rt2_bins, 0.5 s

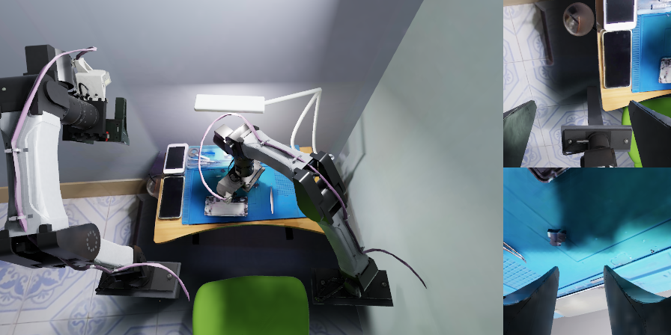R 329 -6 41, -3 -4 -100, 53 85 -5, 41. L 274 351 307, 48 -1 -88, 0 -100 1, 87. Camera -106 -11 845, 50 1 -87, 4 -100 1

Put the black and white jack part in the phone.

0 119 119 122 129 128 125 132 128 128 128 128 128 128 0
